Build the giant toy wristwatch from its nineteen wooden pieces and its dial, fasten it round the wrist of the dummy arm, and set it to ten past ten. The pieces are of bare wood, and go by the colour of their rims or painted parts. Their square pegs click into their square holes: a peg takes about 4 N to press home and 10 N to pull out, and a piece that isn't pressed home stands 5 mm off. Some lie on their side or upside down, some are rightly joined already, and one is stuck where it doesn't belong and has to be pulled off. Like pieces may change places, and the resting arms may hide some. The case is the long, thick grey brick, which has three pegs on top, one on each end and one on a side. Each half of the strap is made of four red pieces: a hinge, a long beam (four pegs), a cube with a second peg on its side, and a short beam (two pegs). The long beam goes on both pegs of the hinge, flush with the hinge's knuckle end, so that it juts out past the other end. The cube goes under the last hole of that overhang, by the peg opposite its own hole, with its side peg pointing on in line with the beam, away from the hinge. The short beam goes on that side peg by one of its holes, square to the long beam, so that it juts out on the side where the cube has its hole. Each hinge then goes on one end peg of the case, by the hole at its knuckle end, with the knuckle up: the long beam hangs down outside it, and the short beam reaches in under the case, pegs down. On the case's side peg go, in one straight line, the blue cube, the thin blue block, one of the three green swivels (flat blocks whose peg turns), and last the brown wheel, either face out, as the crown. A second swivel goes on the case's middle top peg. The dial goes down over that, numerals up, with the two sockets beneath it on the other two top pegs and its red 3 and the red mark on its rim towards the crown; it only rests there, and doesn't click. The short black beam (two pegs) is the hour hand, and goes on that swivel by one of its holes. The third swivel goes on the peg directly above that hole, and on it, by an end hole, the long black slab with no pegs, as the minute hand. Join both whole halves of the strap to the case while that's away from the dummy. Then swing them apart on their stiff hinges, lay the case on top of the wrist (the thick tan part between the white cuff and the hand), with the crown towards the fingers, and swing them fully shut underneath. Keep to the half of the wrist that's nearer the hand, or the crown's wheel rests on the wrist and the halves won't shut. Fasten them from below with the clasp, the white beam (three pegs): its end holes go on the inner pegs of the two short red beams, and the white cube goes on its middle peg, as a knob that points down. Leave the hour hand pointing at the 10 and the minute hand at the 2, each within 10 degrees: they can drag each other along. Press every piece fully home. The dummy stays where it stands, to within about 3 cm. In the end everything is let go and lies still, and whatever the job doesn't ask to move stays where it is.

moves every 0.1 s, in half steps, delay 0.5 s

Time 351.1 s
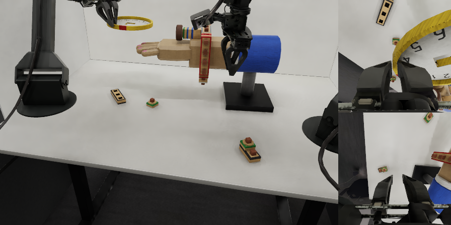C531 R543567414496600503503497600028 L455552486530588464430494428006

R438474507508462490500 L549514402498534502495
R436472507508460490500 L555538409498530502494
R436472507508458490500 L556552415498526502494
R434470507510458490500 L555560421498524500494
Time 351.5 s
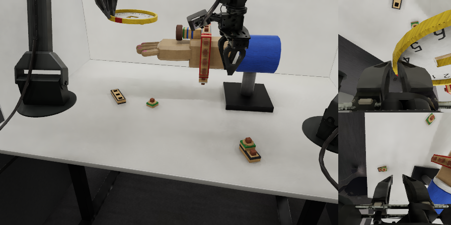C531 R539566414499600504494496600028 L457544469519588457415493448006

R434472507510460490500 L557564421500524500494
R434476505510460490500 L556564423500522500495
R438482507510462490500 L554564426498522500495
R449502510509468492500 L549554433498520500494
